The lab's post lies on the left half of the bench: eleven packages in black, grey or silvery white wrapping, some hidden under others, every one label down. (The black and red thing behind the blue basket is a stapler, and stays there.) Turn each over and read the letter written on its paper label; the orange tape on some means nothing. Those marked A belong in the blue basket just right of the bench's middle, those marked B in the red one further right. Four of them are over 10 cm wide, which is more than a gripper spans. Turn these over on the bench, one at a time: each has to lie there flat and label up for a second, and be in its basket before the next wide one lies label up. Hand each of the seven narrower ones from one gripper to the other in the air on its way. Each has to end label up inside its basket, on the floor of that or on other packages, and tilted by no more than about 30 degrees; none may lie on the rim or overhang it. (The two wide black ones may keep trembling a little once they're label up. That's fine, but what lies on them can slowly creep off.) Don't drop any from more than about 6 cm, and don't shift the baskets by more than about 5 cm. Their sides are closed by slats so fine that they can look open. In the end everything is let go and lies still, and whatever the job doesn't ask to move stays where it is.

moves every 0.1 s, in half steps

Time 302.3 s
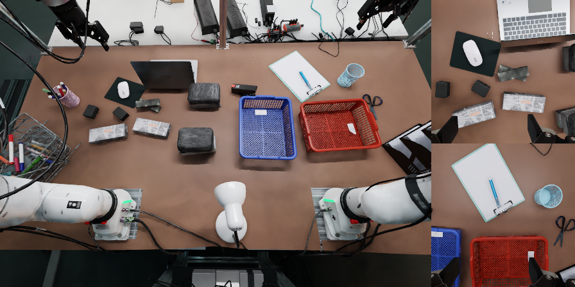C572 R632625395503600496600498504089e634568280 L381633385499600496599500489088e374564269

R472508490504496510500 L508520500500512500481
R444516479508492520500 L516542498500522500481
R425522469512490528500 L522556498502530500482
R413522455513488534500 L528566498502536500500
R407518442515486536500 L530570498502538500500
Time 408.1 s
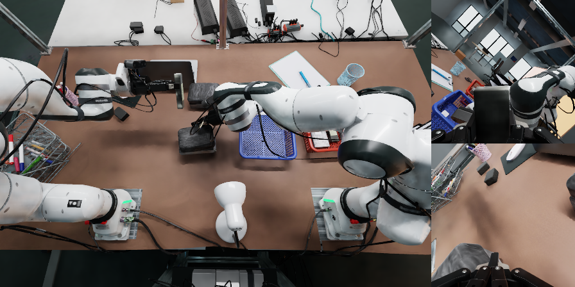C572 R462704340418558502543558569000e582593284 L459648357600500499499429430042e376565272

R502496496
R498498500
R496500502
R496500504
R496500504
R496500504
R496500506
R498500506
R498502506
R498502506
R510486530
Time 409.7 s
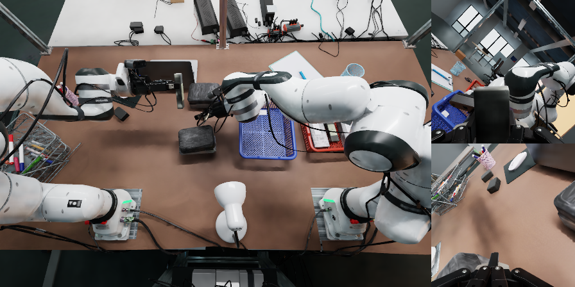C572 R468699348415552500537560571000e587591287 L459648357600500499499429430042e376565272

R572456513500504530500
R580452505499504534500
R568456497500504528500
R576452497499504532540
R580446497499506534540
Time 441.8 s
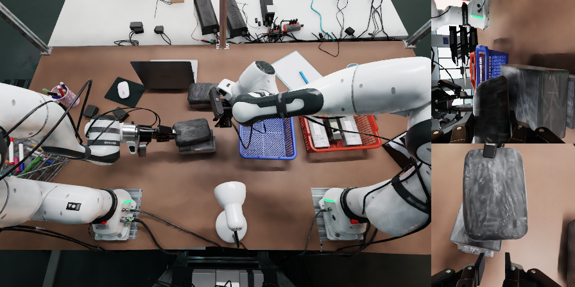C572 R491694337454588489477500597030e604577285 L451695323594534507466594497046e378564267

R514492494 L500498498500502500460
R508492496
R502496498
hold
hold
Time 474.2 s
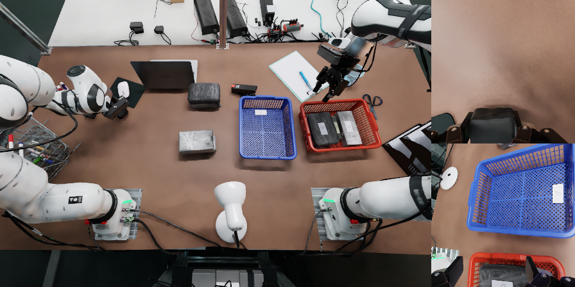C572 R600669353468582454494547588082e634566275 L361726368500600501435501424054e369573290

R480496496492510500500 L498442484
R482498496492508500500 L498450482
R484498496492508500500 L498454482
R484500496492508500500 L498458480
R484500496492508500500 L498458480
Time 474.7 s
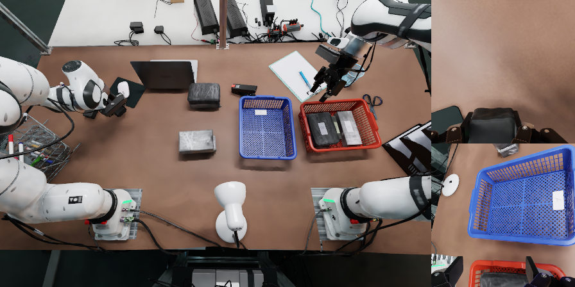C572 R597669352464581453494548588082e634566275 L361721368500600501435501424054e369571286

R490500498492508498500 L498464480
R494500498492506498500 L498468480
R496502500494506496500 L498472480
R498502498494506496500 L498476480
R498502498494506496500 L498478478
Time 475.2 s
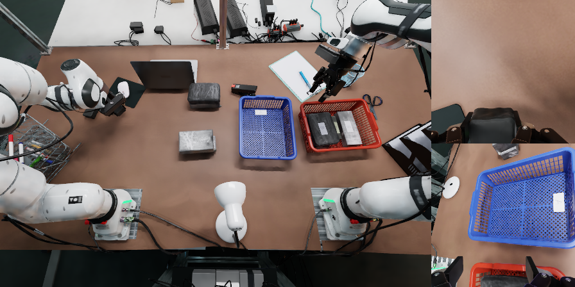C572 R596669352463580453495548587082e634566275 L361719368500600501435501424054e369570285

R498502500494506496500 L498478478
R498500500494504496500 L498478482
L498482484
R504500502 L498490486
R506502504 L500498492
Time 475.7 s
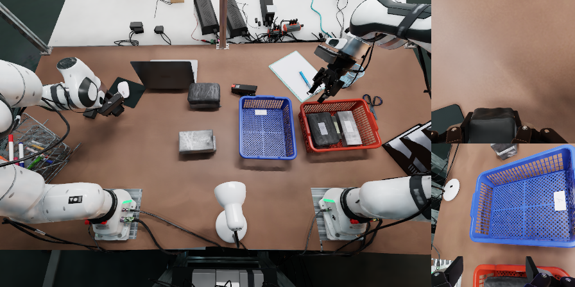C572 R595668351463580453498550586082e634566276 L361716366501600500435500424054e370569281

R504502506 L500504496
R502502506 L500506502
R500502506 L500506506
R500502506 L498504506
R502500504 L498504506
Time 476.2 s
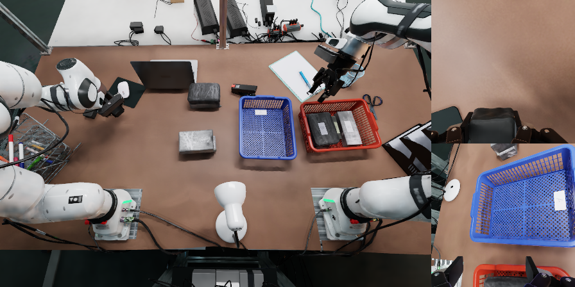C572 R595669352463580452498551586082e634567276 L361716365501600500435500424054e370568281

L498504506
L498504506
L498504506
R504500498 L498504506
R504502498 L498504506
R504502498 L498504506
L498504506
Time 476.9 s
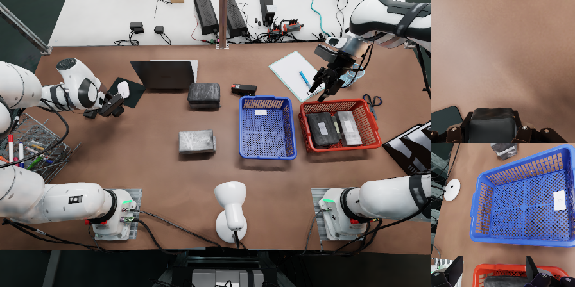C572 R595669352463579452498551586082e634567277 L361716365501600500435500424054e370568281

L498504506
R480498498500504506500 L514476504492492494490
R456496495498510512500 L528448500484486486490
R444496493498512516500 L536434499480482482490
R428494493496516520500 L546414499478478478490
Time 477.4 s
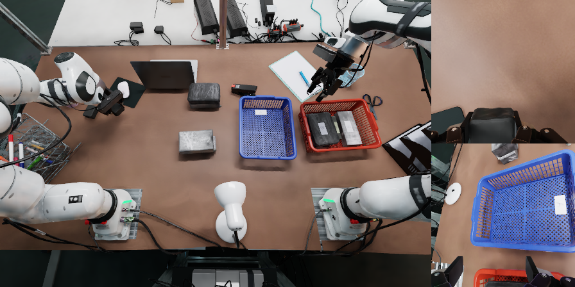C572 R593668352461578452498552586082e634567277 L363713366504600494438498421054e369568281

R422496493496520522500 L552402493478476474490
R426498495496520522500 L550406489480476476490
R424500495498520522500 L554404487480476474490
R420500495498522522500 L560404487478474474490
R426500497498520520500 L560412487478476474490
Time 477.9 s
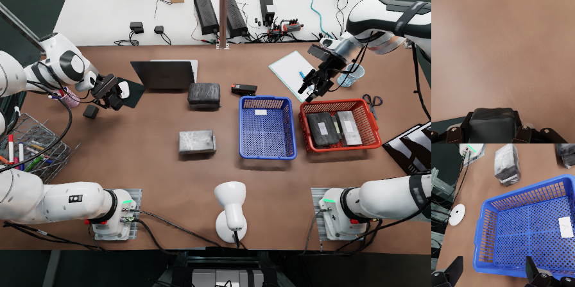C572 R582667351449571453498555584082e634567277 L370699365520597483449496414054e369567277

R424498495498520520500 L568414489478474474490
R422496495498522522500 L576416487476474474490
R428496497498522520500 L574424487478476476490
R428498495498522520500 L582426487476476474490
R426496495498522520500 L590428487476474472490
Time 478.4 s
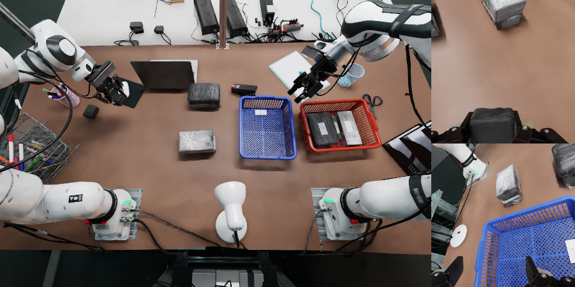C572 R570666350437563455499557582082e633567277 L381687364536590475460490409054e369567277

R430496495500522520500 L584436489478476474490
R428496495500522520500 L590444489476476474490
R428496495500522520500 L596448490474474472490
R436496495500522518500 L592456490476476474490
R434496495500522520500 L596460492474476474490
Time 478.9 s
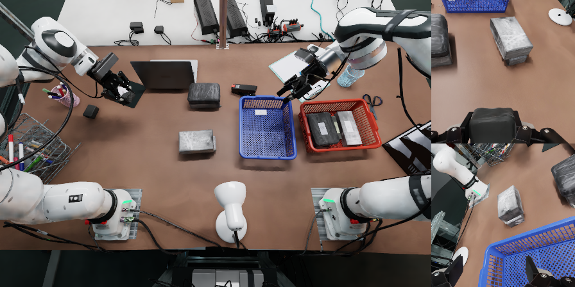C572 R556665349425553460501561579082e631567277 L397678362554579470472483405054e370567277

R434496495502522520500 L602464492474476472490
R440496495502520520500 L596466494474478474490
R438498495504520520500 L600466494474478474490
R436498497502522520500 L602464494472476472490
R442498497502522518500 L596464494474478474490
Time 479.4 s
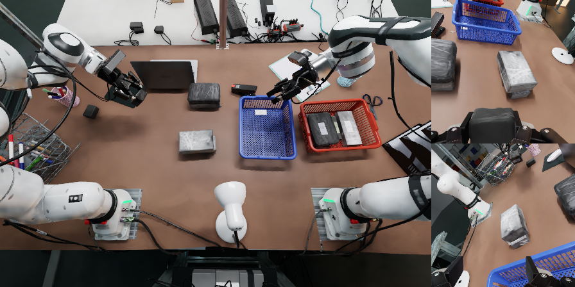C572 R544663348416543466501564577082e630567276 L413674361569565469482473405054e370568280

R440500497502522518500 L600464490474478474490
R438502499502522520500 L604464486472476474490
R444502499504520518500 L598468484474478476490
R442506501502522518500 L600468480474478474490
R440508503502522518500 L602466480474476474490
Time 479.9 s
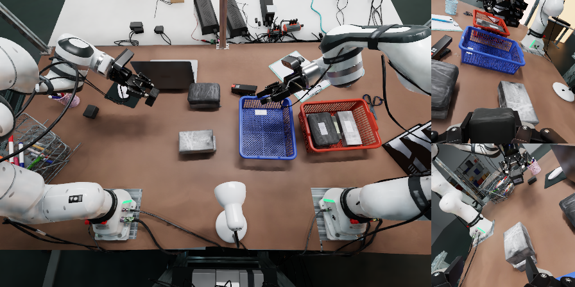C572 R532661347409532473501566575082e628567276 L429670361582550471490463408054e371569282

R444510503502522516500 L594466480474478474490
R442514505500522516500 L596466480474478474490
R440516507500524518500 L600466480472476474490
R446516507500522516500 L592468482474478476490
R446520507500522516500 L596470482474478476490
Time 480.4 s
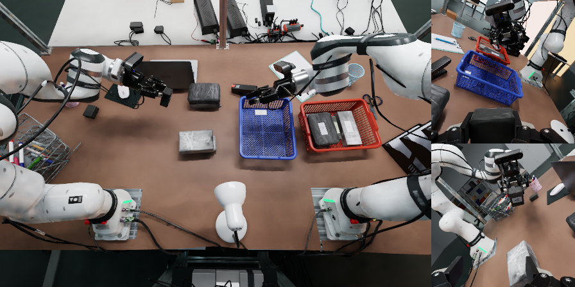C572 R521660346404521481500568574082e626568278 L445666359592532477495451413054e373569282

R444522509500522516500 L598470484474476476490
R448522511500522516500 L590472485474476478490
R446526511500522514500 L592476486474476478490
R444528515500524516500 L594476488472476478490
R448528515500522514500 L588478489476476480490
